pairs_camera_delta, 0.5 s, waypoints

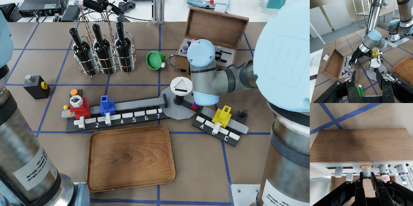R 214 -220 816, 28 -27 92, -93 -29 20, 22. L -106 -309 596, 84 46 29, -38 88 -29, 51. Camera 702, -1 -54 -84

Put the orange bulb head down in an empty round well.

R: position x=-9 y=+8 z=-28 rotation rx=+0.2 ry=+0.2 rz=-0.1 grip=+15 | L: position x=-59 y=+77 z=-49 rotation rx=+11.3 ry=-5.3 rz=+13.1 grip=-15
